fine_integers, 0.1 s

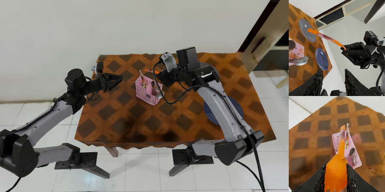R 305 -138 331, 57 52 -64, 64 -77 -6, 26. L 293 54 329, 37 -93 -5, -37 -19 91, 32. Camera -167 -47 870, 55 -2 -83, -3 -100 0
30516,-13800,33099,-24314,-8464,-11078,2602,29299,5366,32856,16518,-393,6137,3171

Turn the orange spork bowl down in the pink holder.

30220,-11918,37390,-21083,-5338,-12157,2456,28288,5188,35920,16020,488,4347,3176
